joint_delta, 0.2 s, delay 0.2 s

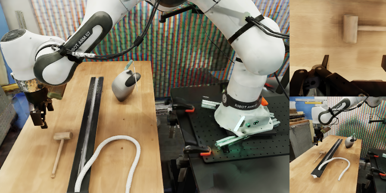R joints -22 52 31 -81 -30 126 14, 730 6 119, 2 -1 -100, -4 100 -1, 84. Camera 383 576 707, -3 -76 -65, -100 4 0

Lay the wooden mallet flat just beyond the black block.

R491482507482514489492500
